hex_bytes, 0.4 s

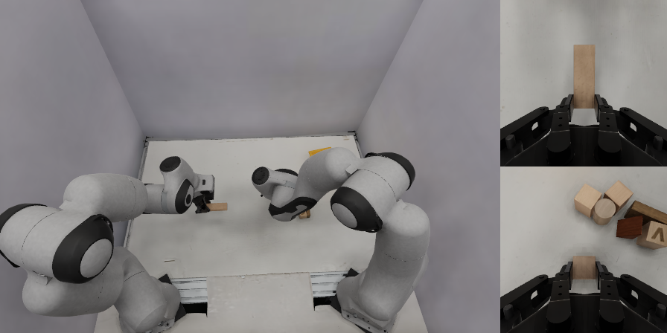R 151 1136 566, 33 93 18, 47 0 -88, 28. L -171 1037 490, 23 97 2, 3 2 -100, 28. Camera 1168, 1 84 55, 100 -1 0

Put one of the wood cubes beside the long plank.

88497362B7B48038B7FEB800800800800800800FFC
